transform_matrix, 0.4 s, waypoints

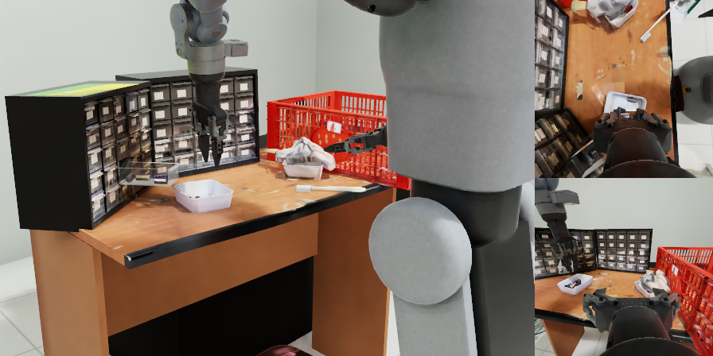R 420 -212 118, 95 14 -28, 15 -99 0, 103. L 560 24 101, 9 -10 -99, -99 5 -10, 37. Camera -415 769 412, 70 -65 -28, -68 -73 0
right matrix: 0.278 0.149 0.949 0.420 0.045 -0.989 0.142 -0.212 0.960 0.003 -0.281 0.118; gripper: 0.103
left matrix: -0.058 -0.994 0.091 0.560 -0.994 0.049 -0.098 0.024 0.093 -0.097 -0.991 0.101; gripper: 0.037

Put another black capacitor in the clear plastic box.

left matrix: -0.215 -0.977 0.010 0.553 -0.968 0.211 -0.137 0.015 0.131 -0.039 -0.991 0.041; gripper: 0.036
